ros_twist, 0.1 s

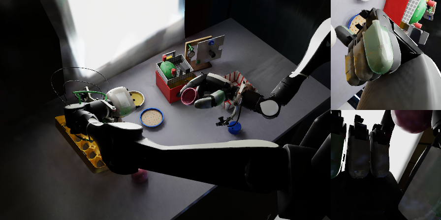R 339 86 220, 11 85 51, -99 3 16, 52, tips 35 109 80, 40 32 86, 23 72 13, 39 70 2, 56 70 -11. L 495 283 85, -1 1 -100, 13 -99 -1, 36, tips 24 -104 77, 22 -41 80, 15 -74 14, 32 -74 2, 48 -75 -9. Camera -154 505 959, 52 -34 -78, -55 -84 0

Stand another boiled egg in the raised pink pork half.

right_twist: {linear: {x: 0.000, y: 0.000, z: 0.000}, angular: {x: 0.00, y: 0.00, z: 0.00}}
right_gripper: {position: 0.005}
right_thumb: {thumb_x: 0.000, thumb_y: 0.000, thumb_z: 0.000}
right_index: {index_x: 0.000, index_y: 0.000, index_z: 0.000}
right_middle: {middle_x: 0.000, middle_y: 0.000, middle_z: 0.000}
right_ring: {ring_x: 0.000, ring_y: 0.000, ring_z: 0.000}
right_little: {little_x: 0.000, little_y: 0.000, little_z: 0.000}
left_twist: {linear: {x: -0.104, y: -0.107, z: 0.156}, angular: {x: -0.53, y: 0.07, z: -0.08}}
left_gripper: {position: 0.000}
left_thumb: {thumb_x: 0.000, thumb_y: 0.000, thumb_z: 0.000}
left_index: {index_x: 0.000, index_y: 0.000, index_z: 0.000}
left_middle: {middle_x: 0.000, middle_y: 0.000, middle_z: 0.000}
left_ring: {ring_x: 0.000, ring_y: 0.000, ring_z: 0.000}
left_little: {little_x: 0.000, little_y: 0.000, little_z: 0.000}
